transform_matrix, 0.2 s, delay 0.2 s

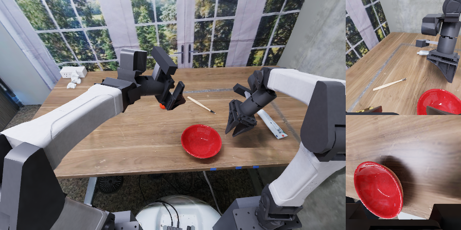R 268 -204 109, 8 45 -89, -15 -88 -46, 32. L 353 -4 245, 42 -84 -34, -91 -39 -16, 74. Camera -98 55 622, 68 -7 -73, -10 -99 0
right matrix: 0.985 -0.154 0.078 0.268 -0.172 -0.877 0.449 -0.204 -0.001 -0.456 -0.890 0.109; gripper: 0.032
left matrix: -0.003 -0.907 0.421 0.353 -0.376 -0.389 -0.841 -0.004 0.926 -0.162 -0.340 0.245; gripper: 0.074

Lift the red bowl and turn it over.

right matrix: 0.985 -0.153 0.075 0.271 -0.171 -0.878 0.448 -0.187 -0.003 -0.454 -0.891 0.077; gripper: 0.031
left matrix: -0.004 -0.908 0.420 0.353 -0.376 -0.388 -0.842 -0.005 0.927 -0.161 -0.340 0.245
